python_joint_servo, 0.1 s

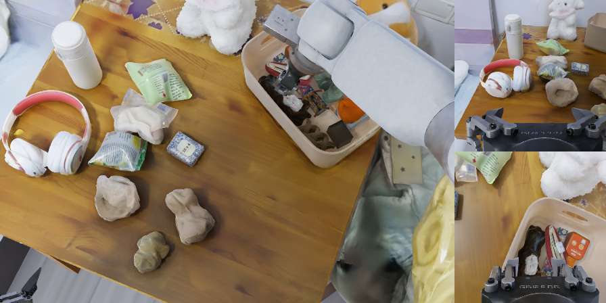R joints -145 -77 74 58 83 -38 -28, 678 -101 154, 26 13 -96, 86 -48 16, 49. L joints 128 -72 -75 -136 -28 31 30, 302 347 188, 79 -20 -58, -24 -97 0, 102. Camera 148 -17 1156, 35 2 -94, 5 -100 0
right.servo_j([-2.528, -1.351, 1.300, 1.017, 1.441, -0.667, -0.494])
right.gripper.move(0.049)
left.servo_j([2.241, -1.262, -1.307, -2.380, -0.496, 0.546, 0.529])
left.gripper.move(0.102)

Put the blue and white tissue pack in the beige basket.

right.servo_j([-2.493, -1.357, 1.278, 1.091, 1.528, -0.660, -0.452])
right.gripper.move(0.058)
